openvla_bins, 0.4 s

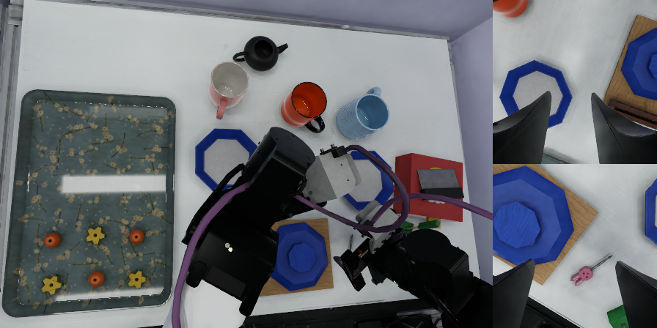R 216 167 629, -50 -27 83, 76 -60 26, 81. L 60 32 527, 52 -18 84, 39 92 -4, 40. Camera 708, 21 -15 -97

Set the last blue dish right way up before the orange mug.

85 143 131 107 143 102 253 139 125 93 90 211 166 125
